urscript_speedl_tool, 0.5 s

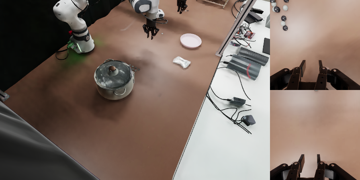R 129 765 1015, 3 100 -1, 84 -3 -55, 34. L 445 777 1426, 0 100 3, 41 3 -91, 36. Camera 855, 0 84 54, 100 0 0

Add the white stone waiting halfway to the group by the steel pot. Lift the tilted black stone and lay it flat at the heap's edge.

speedl(in_tool([0.251, 0.013, 0.008, 0.00, 0.00, -0.01]), a=5) # right
rq_move(159) # right
speedl(in_tool([0.230, -0.153, 0.008, 0.00, 0.00, -0.14]), a=5) # left
rq_move(154) # left
